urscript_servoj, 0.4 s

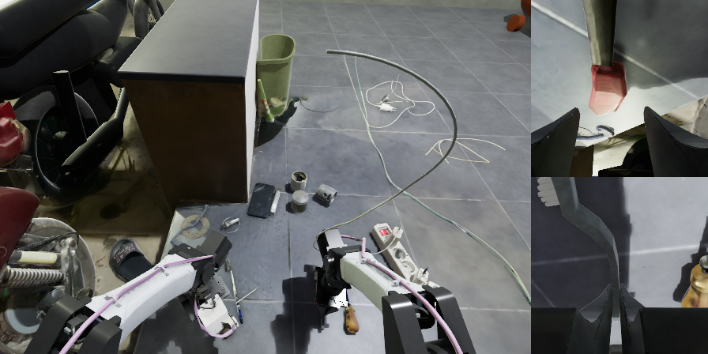R joints 11 90 46 -43 0 20, 210 -177 21, 4 1 -100, -16 -99 -2, 5. L joints -25 83 46 -50 -7 116, 249 173 57, 10 9 -99, -64 77 0, 57. Camera -44 -3 821, 68 0 -74, 3 -100 3
servoj([0.1857, 1.5753, 0.7992, -0.7489, -0.0005, 0.3515]) # right
rq_move(239) # right
servoj([-0.4348, 1.4526, 0.8047, -0.8659, -0.1254, 2.0263]) # left
rq_move(87) # left

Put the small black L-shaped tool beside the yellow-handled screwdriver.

servoj([0.1922, 1.6059, 0.7959, -0.7349, 0.0157, 0.3692]) # right
rq_move(188) # right
servoj([-0.4348, 1.4561, 0.8047, -0.8659, -0.1254, 2.0263]) # left
